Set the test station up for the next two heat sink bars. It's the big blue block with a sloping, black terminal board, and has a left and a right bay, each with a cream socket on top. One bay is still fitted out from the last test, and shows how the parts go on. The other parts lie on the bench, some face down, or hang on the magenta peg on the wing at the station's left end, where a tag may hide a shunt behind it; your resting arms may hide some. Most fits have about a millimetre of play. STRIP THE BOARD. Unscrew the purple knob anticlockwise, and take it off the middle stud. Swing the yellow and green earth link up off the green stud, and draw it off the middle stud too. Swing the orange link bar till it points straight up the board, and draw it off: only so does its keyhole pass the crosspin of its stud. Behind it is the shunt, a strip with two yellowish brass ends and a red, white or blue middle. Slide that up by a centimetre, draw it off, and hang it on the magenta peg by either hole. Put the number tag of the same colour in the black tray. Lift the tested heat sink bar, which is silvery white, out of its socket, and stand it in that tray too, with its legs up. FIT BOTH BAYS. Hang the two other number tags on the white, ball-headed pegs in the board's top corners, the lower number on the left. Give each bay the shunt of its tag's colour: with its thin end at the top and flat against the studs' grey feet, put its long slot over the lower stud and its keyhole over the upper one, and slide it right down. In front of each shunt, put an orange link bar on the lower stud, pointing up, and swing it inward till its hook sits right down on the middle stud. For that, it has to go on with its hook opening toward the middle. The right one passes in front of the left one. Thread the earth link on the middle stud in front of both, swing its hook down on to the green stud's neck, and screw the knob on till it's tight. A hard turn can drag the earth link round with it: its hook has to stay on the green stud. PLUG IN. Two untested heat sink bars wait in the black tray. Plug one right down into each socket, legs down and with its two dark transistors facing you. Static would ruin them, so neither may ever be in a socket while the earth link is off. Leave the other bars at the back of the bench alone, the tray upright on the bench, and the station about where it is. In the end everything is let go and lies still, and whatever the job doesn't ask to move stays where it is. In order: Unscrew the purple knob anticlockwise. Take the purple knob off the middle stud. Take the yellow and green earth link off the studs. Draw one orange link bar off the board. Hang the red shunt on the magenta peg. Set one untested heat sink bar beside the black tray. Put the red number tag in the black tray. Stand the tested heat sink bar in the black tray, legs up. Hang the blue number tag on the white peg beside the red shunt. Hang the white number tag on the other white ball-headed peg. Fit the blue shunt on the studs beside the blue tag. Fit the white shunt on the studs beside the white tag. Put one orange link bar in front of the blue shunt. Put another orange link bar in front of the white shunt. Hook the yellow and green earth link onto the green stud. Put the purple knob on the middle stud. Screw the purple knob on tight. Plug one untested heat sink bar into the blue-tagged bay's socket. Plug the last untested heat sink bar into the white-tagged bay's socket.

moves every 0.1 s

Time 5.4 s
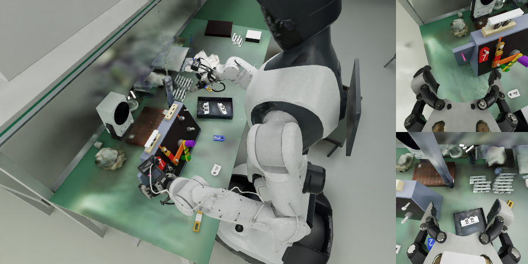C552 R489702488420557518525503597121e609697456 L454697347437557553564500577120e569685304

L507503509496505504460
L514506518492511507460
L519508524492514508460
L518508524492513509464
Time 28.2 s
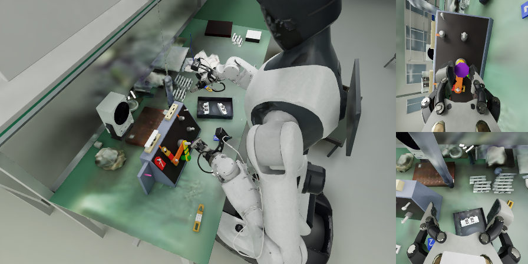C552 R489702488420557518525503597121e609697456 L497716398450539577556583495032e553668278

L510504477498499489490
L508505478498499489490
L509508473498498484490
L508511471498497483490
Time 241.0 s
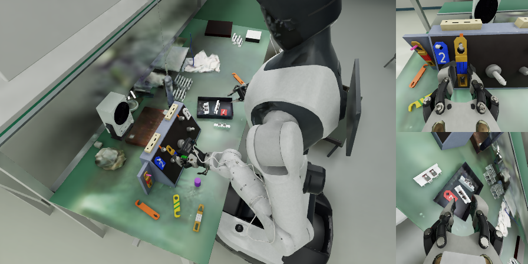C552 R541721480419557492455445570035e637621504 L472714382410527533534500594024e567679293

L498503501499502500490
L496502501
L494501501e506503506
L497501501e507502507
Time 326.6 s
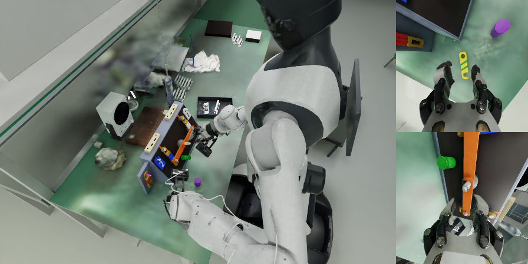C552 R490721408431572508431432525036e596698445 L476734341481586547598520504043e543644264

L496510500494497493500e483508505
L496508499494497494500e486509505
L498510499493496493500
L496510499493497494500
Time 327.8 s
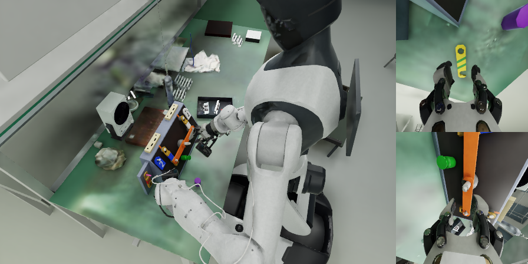C552 R490721409431572508431432525036e597699443 L474743339497597524599500512043e529654271

hold
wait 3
L500502500
L500505500
L499506499
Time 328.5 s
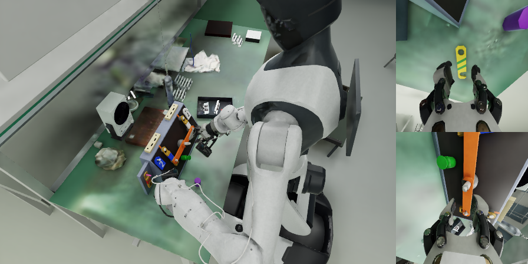C552 R490721409431572508431432524036e597699443 L474744339497597524599500512043e529656272

L499506500
L499505500
L500505500501499501500
L500505500
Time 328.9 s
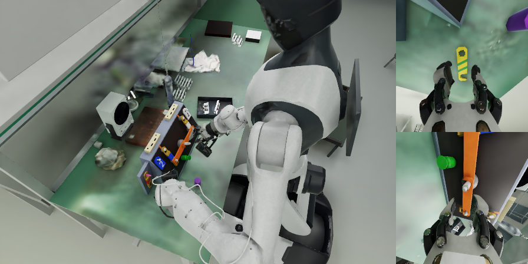C552 R490721409431572508431432524036e597699443 L474746339496597525599500513043e529657273

L501506499
L500507499
L500505500
L500503500
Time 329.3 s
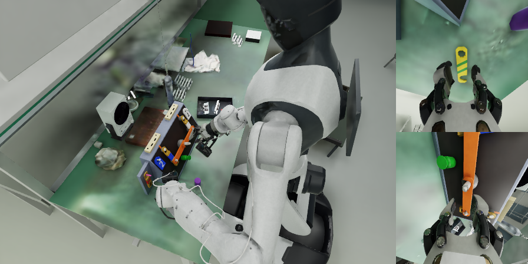C552 R490721409431572508431432524036e597699443 L474748339496597525599500513043e530658273

L500503500
L500505500
L500506500
L500504500
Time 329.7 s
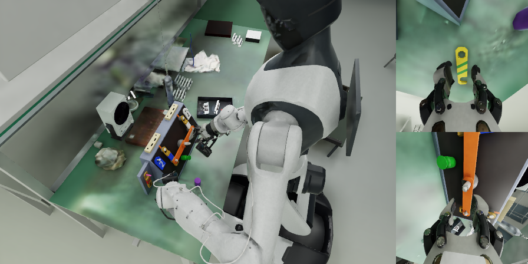C552 R490721409431572508431432524036e597699443 L474750339496597525599500513043e530659274

L500503500
L500504501
L500503500
L500502500
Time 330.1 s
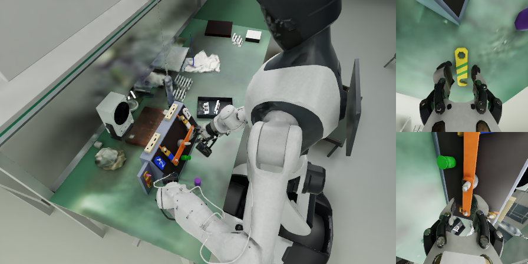C552 R490721409431572508431432524036e597699443 L474751339496597525599500513043e530660274

hold
L500502500
L500502500
L500502500
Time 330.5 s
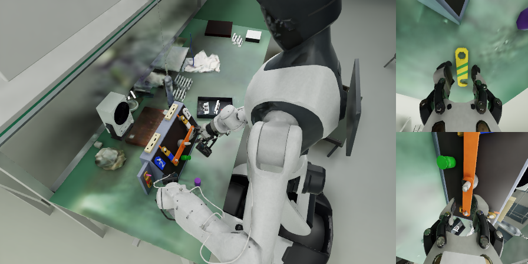C552 R490721409431572508431432524036e597699443 L474752339496597525599500513043e530660274

L500500500
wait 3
L500500500
L500499500
L500499500500500500460
L500499500500500500460
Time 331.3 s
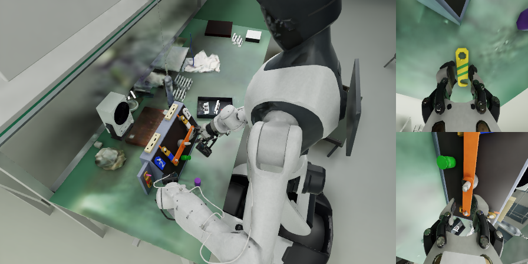C552 R490721409431572508431432524036e597699443 L474751339496597525599501513030e530660274

L500500500500500500471
L500500500500500500476
L500500500500500500476
L500500500500500500476
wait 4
R505495513495497501500 L500498500
R510489525491494501500 L500495500
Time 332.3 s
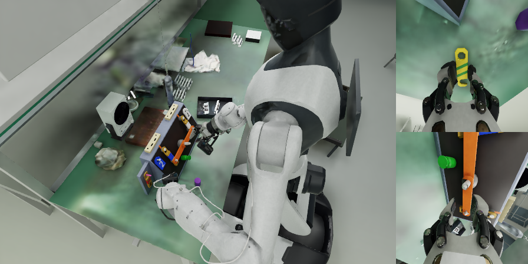C552 R491720411431572501430433525036e600698447 L474751339497597525599500513025e530660274

R511487533491496502500 L499494500
R512487532490496502500 L499491499
R514489533489495502500e521485555 L499488499
R513489533491495502500e519480558 L499487499
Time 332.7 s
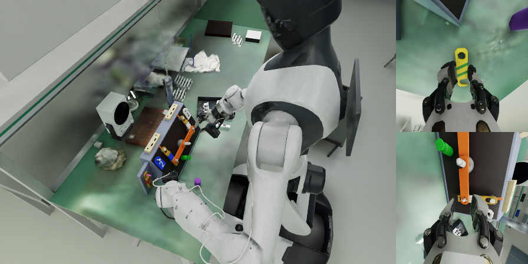C552 R497715422430570484429436531036e610694464 L474747339497597525599500513025e530657273

R513488535493495503500 L501488501502501505490
R514488533491496504500 L504488503503502510490
R516491534490496503500 L508489503503502511490
R518492534491496502500e531459542 L513490506504502510490
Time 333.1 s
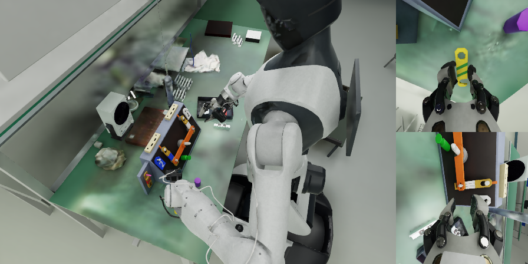C552 R503710434428562468430438535036e621683482 L475742341484594530598513511025e534652268

R519493535492497503500e530454539 L517490508504502510490
R519493534493497503500 L520490509504502510490
R513499522496498501500 L514494505502502505490
R514499522497499501500 L513494508502502505490
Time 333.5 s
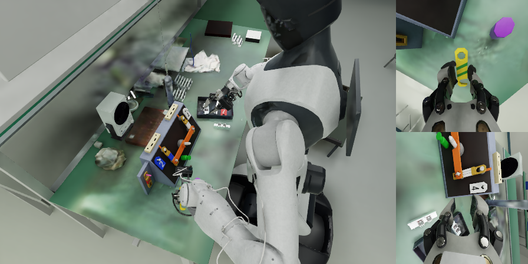C552 R509707445427555459431438539036e631667493 L481739344473590534596525509025e540647265

R518495525494498503500 L510490514503502510490
R522497532494498503500 L516490518505502510490
R515502521 L512494511503501505490
R516503520499500501500 L511495513503501505490
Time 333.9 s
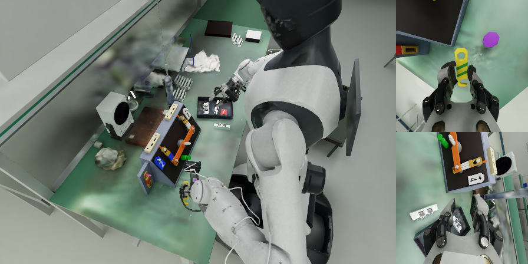C552 R515704454426548453433438541036e638653497 L484735349463585539593536508025e545646265

R520497524497499504500 L508491520504501509490
R524500530497500504500 L514491525504502509490
R515502520 L509495516503501506490
R516501520500502502500 L507494518503501506490
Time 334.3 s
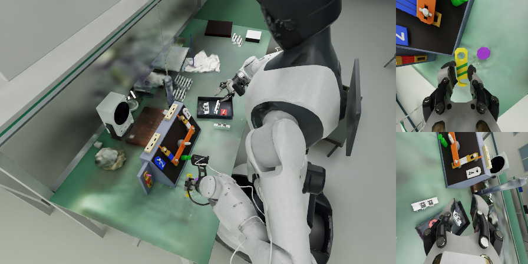C552 R522703463424542451437435543036e646649492 L488733356455578543588547508025e549649265

R521497523501501506500 L506491523504501509490
R525500529502502506500 L510489530505501510490
R515501519501502503500 L506494519503501506490
R515501519503503504500 L505494521504501506490
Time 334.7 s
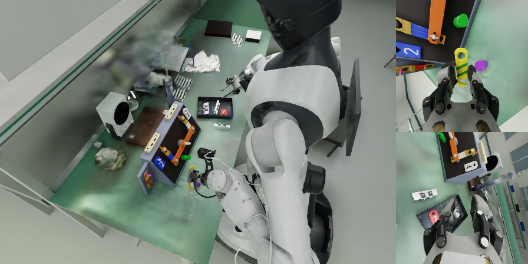C552 R530702471420537453442430542036e653648485 L490729365446570547582557508025e552654268

R521498523506503507500 L503490527504501510490
R526501528507505507500 L507490532505501510490
R516501517504503504500 L504490534505501510490
R506502506 L502491534505501510490
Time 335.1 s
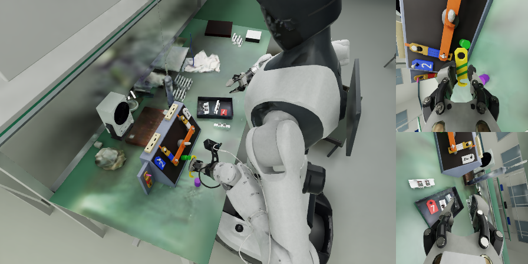C552 R538702479416534458449423539036e658647478 L492725378437558552572569510025e556663273

L501491531505500509490
L501495519503500505490
L499495515502500505490
L496494515502499506490
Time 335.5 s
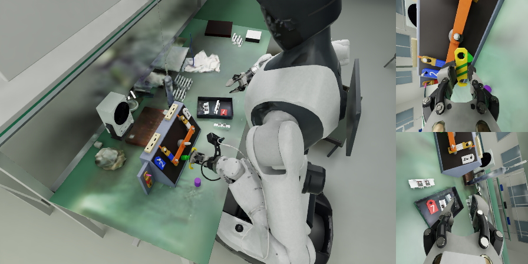C552 R538702479416534458450423539036e658647478 L492722386432549555565575513025e558669279

L497495515503499505490
L497496512502500504490
L498497510502500503490
L498496508502500503490
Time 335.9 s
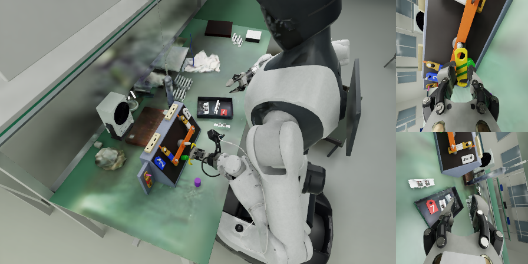C552 R537702479416534458450423539036e658647478 L491721390430544556561578515025e559672282

L499497507
L499497507501500502490
L498497506501500503490
L498498506
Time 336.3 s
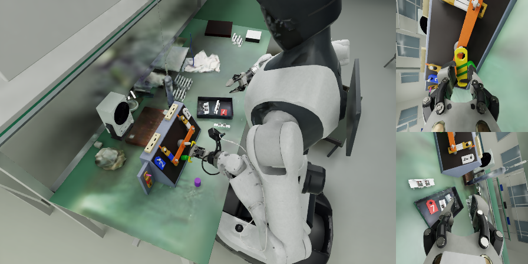C552 R537702479416534458450423539036e658647478 L491720393428542556559579516025e560674284

L498498505
L499498503
hold
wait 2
L498500501
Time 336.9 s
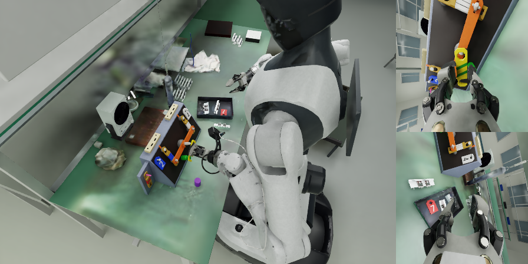C552 R537702479416534458450423539036e658647478 L490719394428541556558580516025e560675285

L498501501499499500490
L498501501497498499490
L498501502497499499490
L497499503
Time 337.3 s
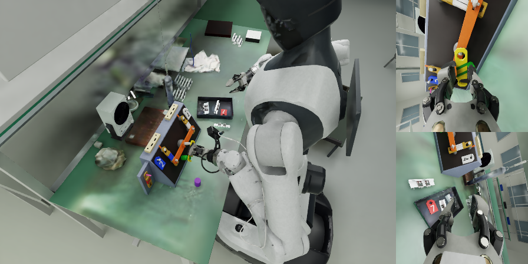C552 R537702479416534458450423539036e658647478 L490720394428544554559580514025e560676286

L496500502
L496502501
L496503501
L497501501
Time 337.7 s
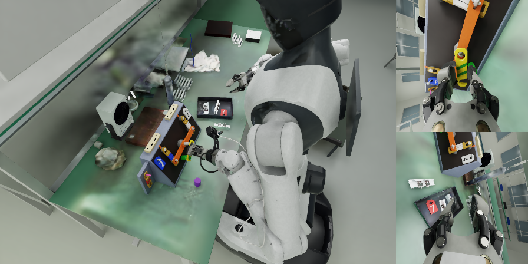C552 R537702479416534458450423539036e658647478 L488721395428544554559580514025e559677287

L498500501
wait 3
L500500499
L501500499500500499490
L500500500
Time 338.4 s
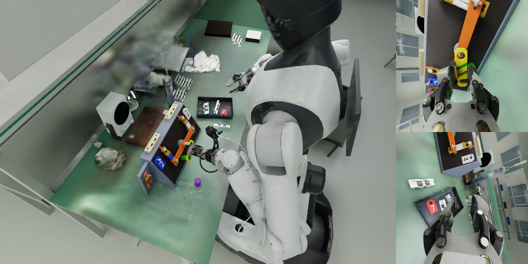C552 R537702479416534458450423539036e658647478 L488721395428544554559579514025e559677287

L499500500
L498501500
L497501501
L497501501
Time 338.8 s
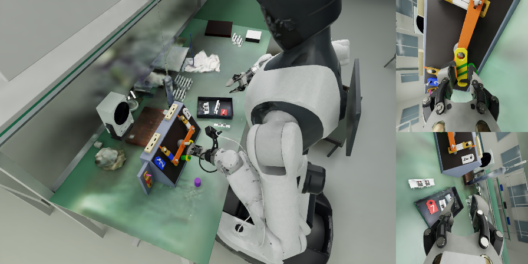C552 R537702479416534458450423539036e658647478 L488721395428544554559579514025e559677288

L498501501
L498501501
L498501501
L498501501
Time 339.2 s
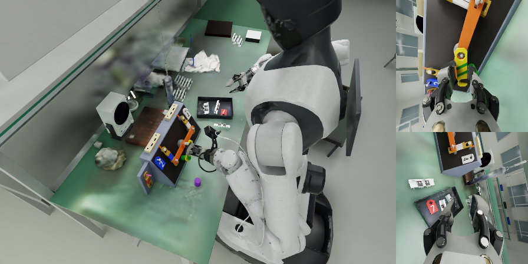C552 R537702479416534458450423539036e658647478 L487722395428544554559579514025e558678288

L498501500
L497501500
L497501501
L497501501
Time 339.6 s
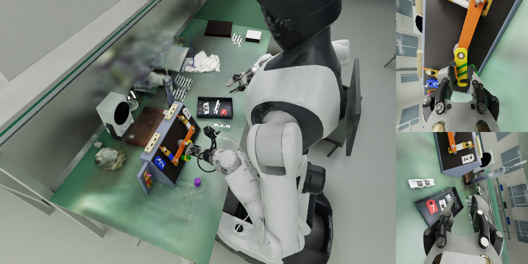C552 R537702479416534458450423539036e658647478 L486722396428544554560579514025e558678288

L498502501
L498501500
L497501500
L497501501
